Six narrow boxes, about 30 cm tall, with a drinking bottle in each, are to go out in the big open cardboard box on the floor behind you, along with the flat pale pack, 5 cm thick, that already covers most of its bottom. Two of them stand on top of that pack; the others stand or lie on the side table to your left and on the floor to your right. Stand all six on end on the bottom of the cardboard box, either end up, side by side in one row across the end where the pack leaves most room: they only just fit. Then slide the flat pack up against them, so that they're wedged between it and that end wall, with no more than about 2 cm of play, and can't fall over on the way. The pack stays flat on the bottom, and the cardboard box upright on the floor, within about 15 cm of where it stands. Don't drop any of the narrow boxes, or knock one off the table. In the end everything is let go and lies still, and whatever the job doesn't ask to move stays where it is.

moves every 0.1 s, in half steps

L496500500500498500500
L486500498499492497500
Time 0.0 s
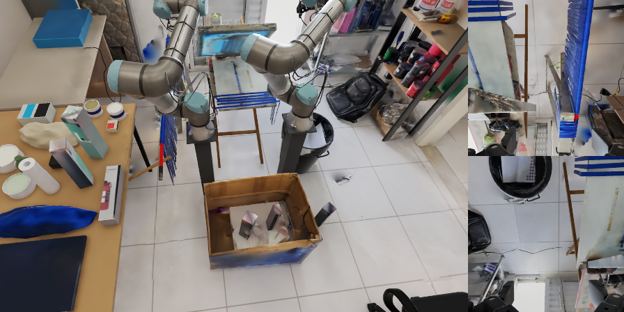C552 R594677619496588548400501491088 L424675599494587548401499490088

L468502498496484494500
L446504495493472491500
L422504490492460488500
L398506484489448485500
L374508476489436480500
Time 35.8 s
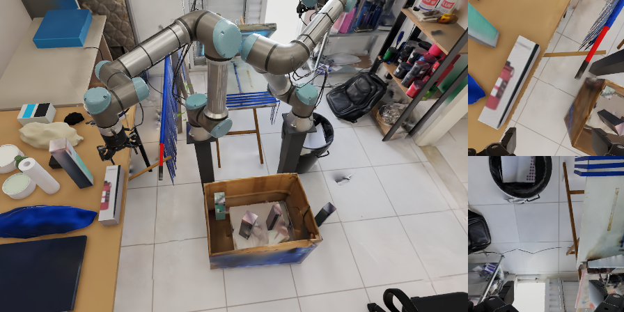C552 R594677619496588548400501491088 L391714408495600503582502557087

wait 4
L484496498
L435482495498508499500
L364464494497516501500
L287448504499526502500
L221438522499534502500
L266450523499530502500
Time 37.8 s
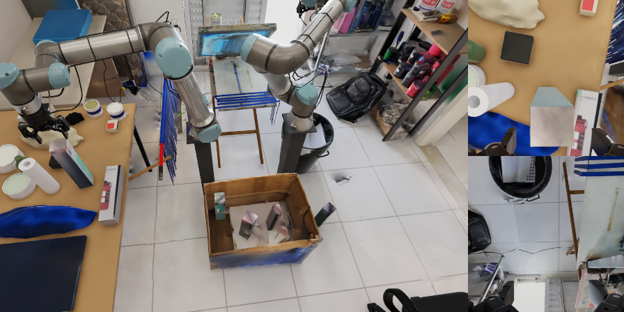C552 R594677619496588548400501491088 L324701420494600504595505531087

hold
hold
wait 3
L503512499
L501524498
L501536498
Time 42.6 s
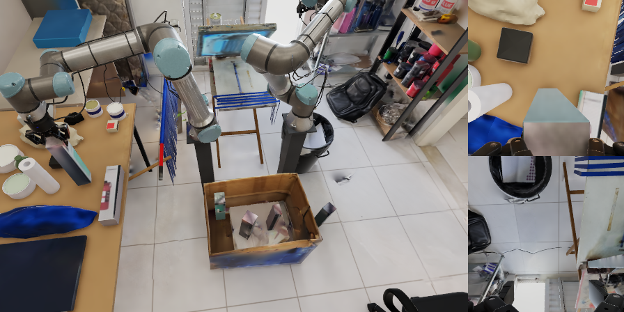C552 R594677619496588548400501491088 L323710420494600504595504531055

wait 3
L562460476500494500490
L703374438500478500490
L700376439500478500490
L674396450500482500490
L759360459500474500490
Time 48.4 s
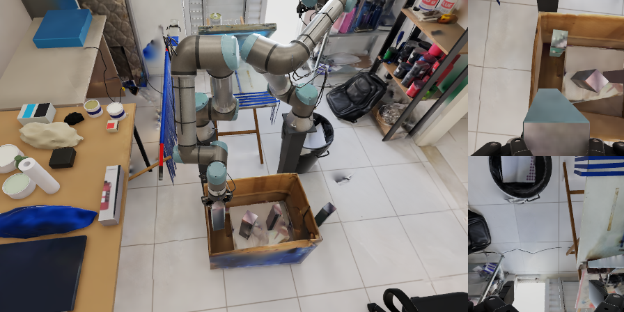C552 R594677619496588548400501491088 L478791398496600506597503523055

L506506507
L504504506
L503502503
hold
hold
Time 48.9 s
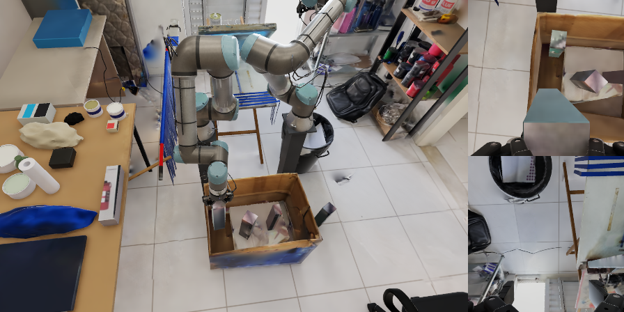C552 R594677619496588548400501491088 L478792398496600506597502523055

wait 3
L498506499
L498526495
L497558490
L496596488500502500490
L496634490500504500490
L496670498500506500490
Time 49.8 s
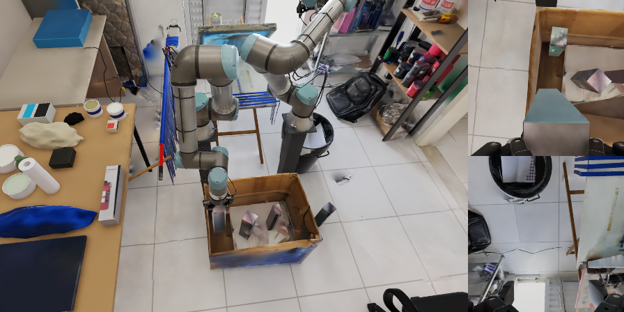C552 R594677619496588548400501491088 L478802397496600507597502523055

L495702511500508500490
L494726530500508500490
L496740552500508500490
L497746576500508500490
L498688568500506500490
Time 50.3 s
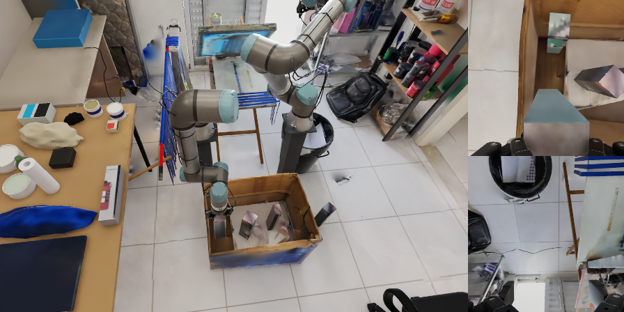C552 R594677619496588548400501491088 L478835402496600507598502519055

L497684585500506500490
L498676601500506500490
L499678618500508500490
L499674634500508500490
L502656637500508500490
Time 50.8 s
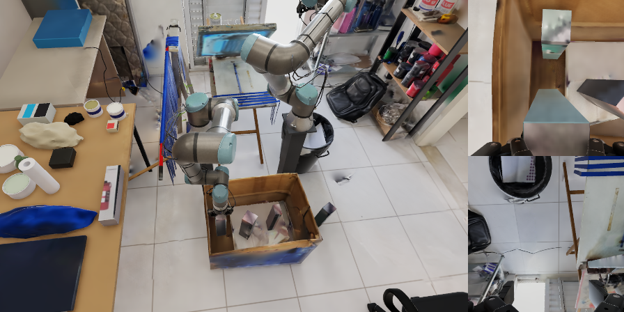C552 R594677619496588548400501491088 L478863417497600507599502515055

L503632631500506500490
L501602613
L501572587
L500544558
L499524534
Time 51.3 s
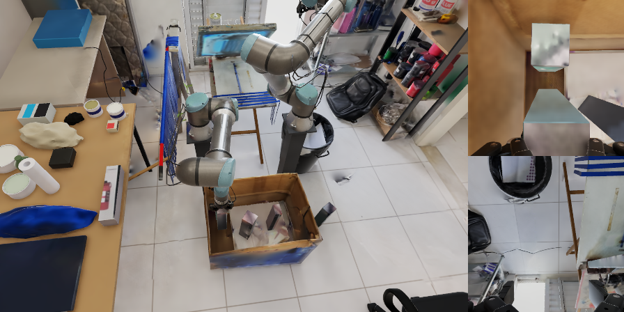C552 R594677619496588548400501491088 L478877433497600508599502514055

L499512517
L499506508
L500502504
hold
hold
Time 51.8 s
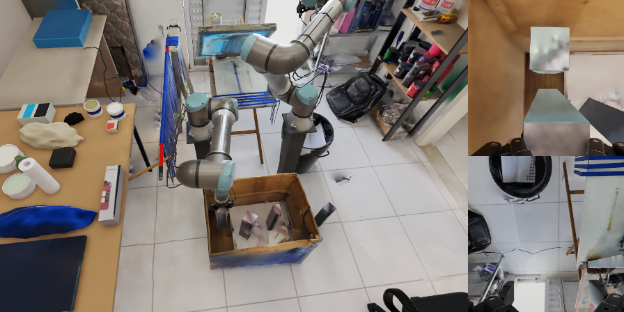C552 R594677619496588548400501491088 L478879434497600507599502513055

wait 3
L499510502
L498522506
L496534509
L495542511
L495546513
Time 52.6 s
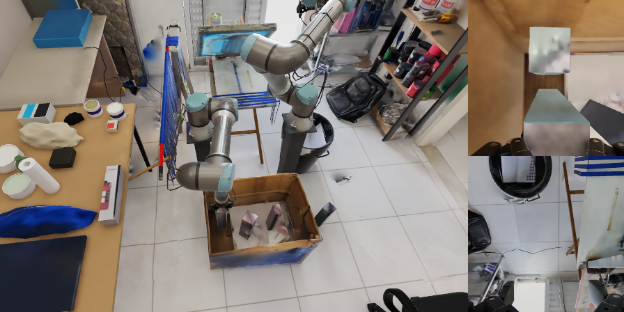C552 R594677619496588548400501491088 L478882436497600508599502513055

L497548514
L497548514
L497542512
L495542513
L494542515
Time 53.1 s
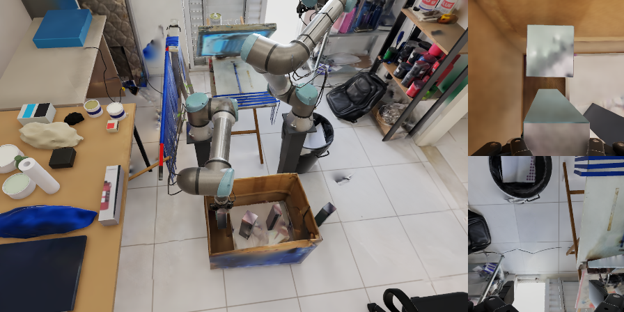C552 R594677619496588548400501491088 L477888438497600508599502513055

L494544515
L495546517
L495546517
L494546519
L496540516
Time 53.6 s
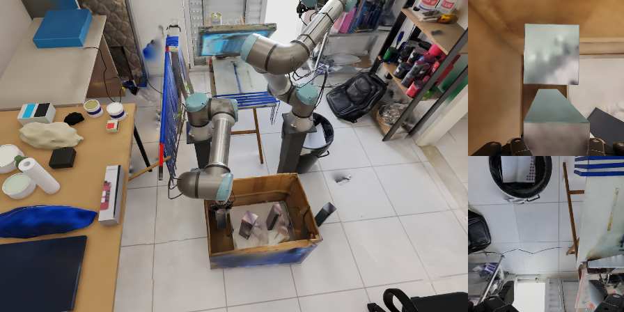C552 R594677619496588548400501491088 L476895441497600508599502513055

L494536521
L492534525
L490532530
L489530532
L490530529
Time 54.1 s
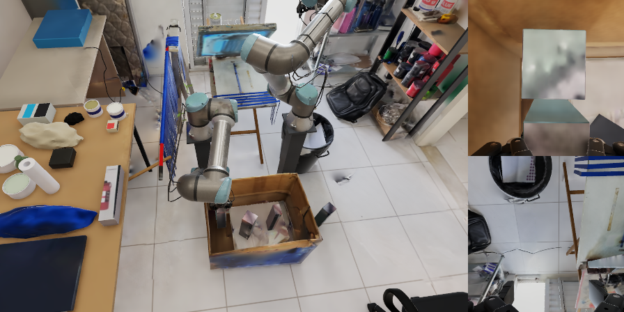C552 R594677619496588548400501491088 L475900445497600508599502513055

L492530525
L493528517
L495526511
L498518506499500502533
L497512501499500502533
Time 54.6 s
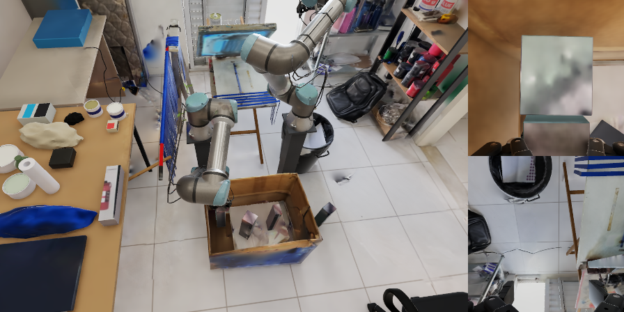C552 R594677619496588548400501491088 L475903448497600508599502513055

L498508499499500502533
L498504499500500500533
L501502498500500500533
L501502498500500500517
hold
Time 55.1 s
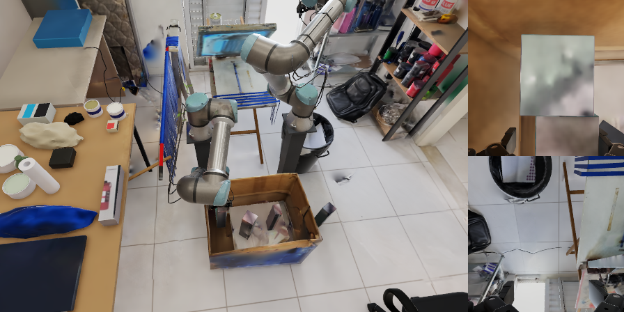C552 R594677619496588548400501491088 L474904448496600507599503513088

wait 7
L500488500
L501476498
L502464496
L502464496
L504460495
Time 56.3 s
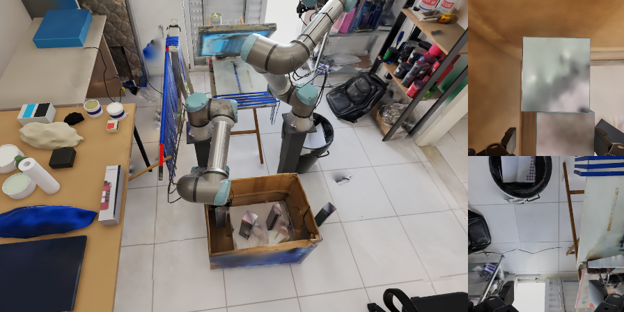C552 R594677619496588548400501491088 L475901447496600508599503513088

L504458495
L506456496
L506462496
L511462494
L515462491
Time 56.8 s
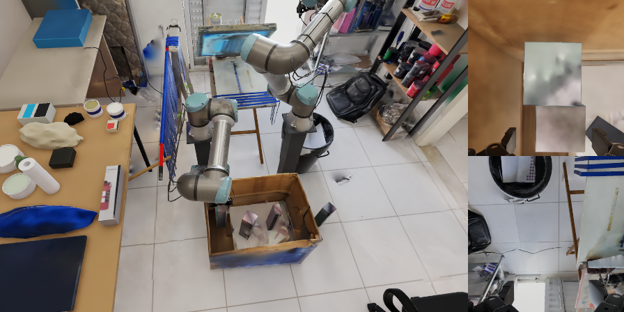C552 R594677619496588548400501491088 L476895446496600507599503513088

L520462489
L519468490
L514476493
L510486496
L505492498
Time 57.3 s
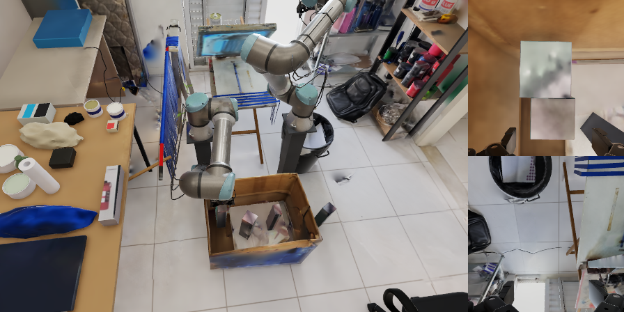C552 R594677619496588548400501491088 L478891445496600507599503513088

L503496499
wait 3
L502496496
L504488480501504498500
L508472458500510494500
L514454430501516492500
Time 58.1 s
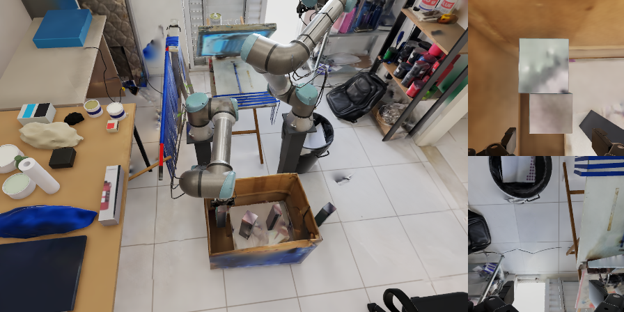C552 R594677619496588548400501491088 L479889443497600508599502512088

L518430404503524488500
L521404381504530484500
L526376364505536483500
L527346355506542479500
L529318354507546477500
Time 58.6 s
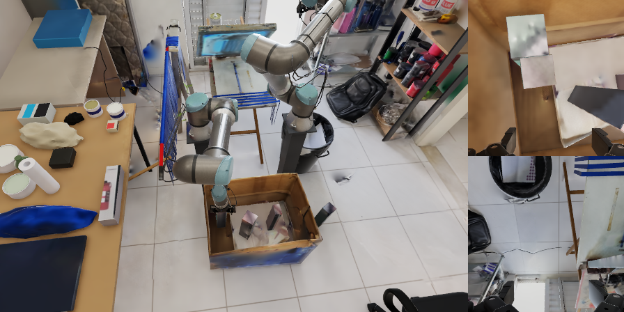C552 R594677619496588548400501491088 L482874425507599510600494496088

L530290359510550476500
L531266370511552474500
L523314406508540480500
L524302421510542480500
L526290437510542480500
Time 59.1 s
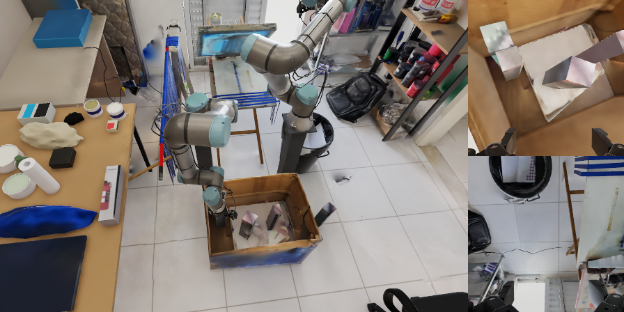C552 R594677619496588548400501491088 L487844407521597511594483472088

L528266449514546477500
L530250463514550477500
L532246479514550476500
L534254497514548477500
L534272512515544478500
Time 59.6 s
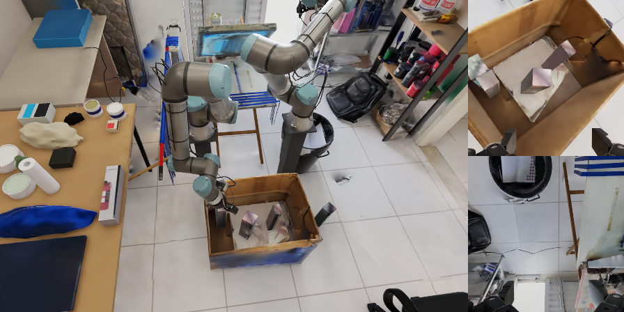C552 R594677619496588548400501491088 L491808402535593511582475448088

L532298522515538480500
L528328527513534484500
L524364527510526487500
L517402522506520490500
L511438515505512493500
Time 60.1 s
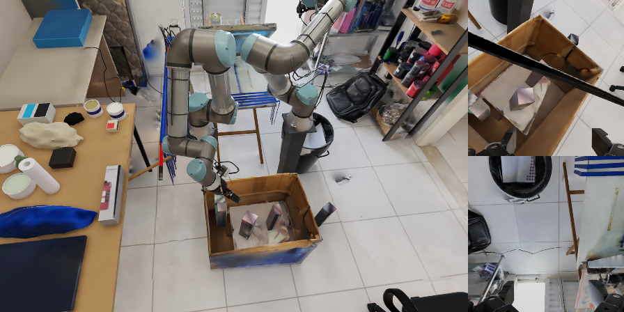C552 R594677619496588548400501491088 L496783405544589510570472434088

L505464509502508496500
L502482505
L499492502
hold
hold
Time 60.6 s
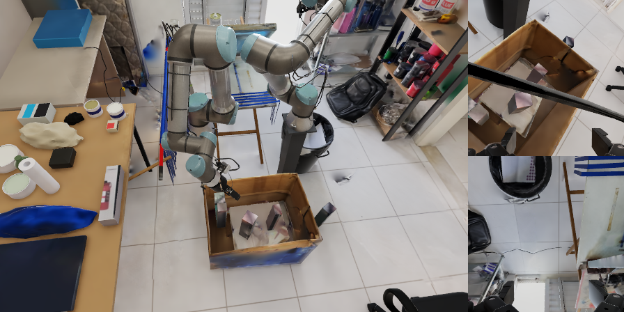C552 R594677619496588548400501491088 L496780406545589509568472432088

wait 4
L495500496502502501500
L481498488503508499500
L460496477504520495500
L431492463506534492500
L399488450507550488500
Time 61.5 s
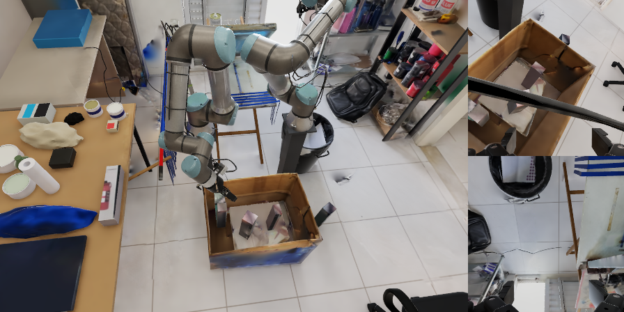C552 R594677619496588548400501491088 L492779404547588507562472427088

L366484441508564486500
L334478436511578483500
L301474436511590479500
L273470442512600475500
L248466451511608472500
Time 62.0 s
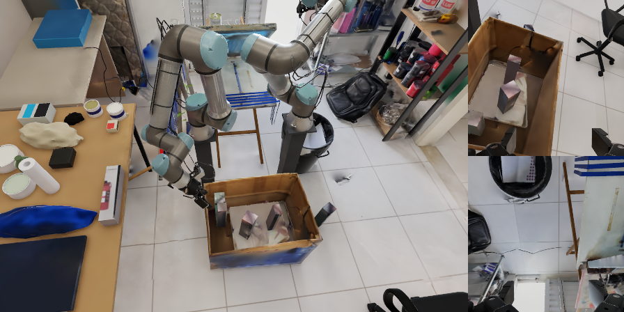C552 R594677619496588548400501491088 L466776395555583490525472407088

L300474466507584477500
L284472479506588474500
L266468495504594474500
L235464513504604469500
L286470516504584476500
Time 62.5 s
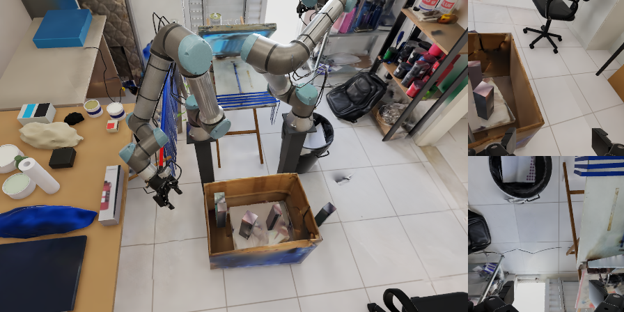C552 R594677619496588548400501491088 L432772391555576465474476407088

L272466534502590473500
L262464554499592471500
L242460576498600469500
L295468567497580475500
L293466584495582474500
